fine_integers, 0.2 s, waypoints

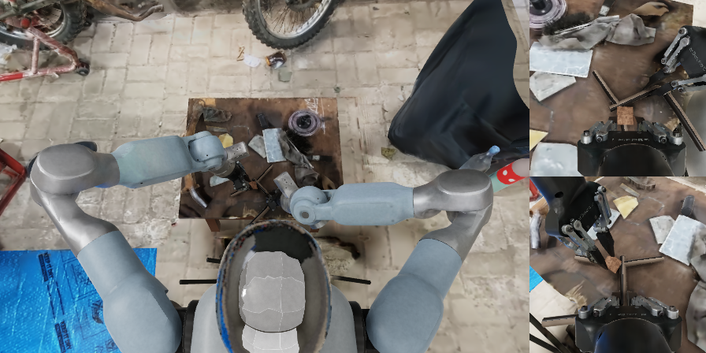R 436 18 17, 43 36 -83, 65 -76 0, 12. L 465 78 28, 9 -34 -94, -96 -27 1, 27. Camera -37 1 1180, 42 2 -91, 1 -100 -2
43614,1845,1713,-26506,-9692,-8138,1227,46453,7808,2803,23044,-17460,4070,2677

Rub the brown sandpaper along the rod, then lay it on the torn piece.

43620,1865,1728,-26506,-9692,-8138,0,46237,9097,2415,23187,-17432,4039,1650
